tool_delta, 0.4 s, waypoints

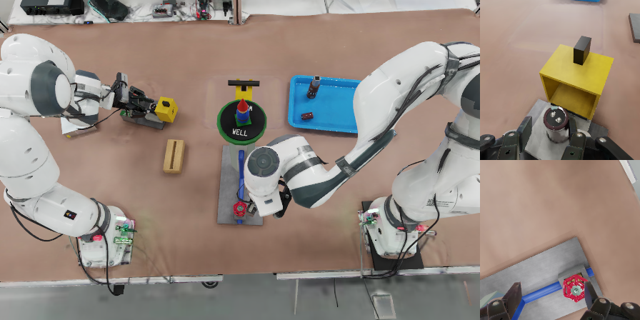R 42 947 234, 0 100 2, -43 1 -90, 72. L -387 1058 659, 75 65 16, 19 2 -98, 43. Camera 1120, -2 93 37, 100 2 0

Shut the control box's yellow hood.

R500500500500500500501 L565513426505490484499
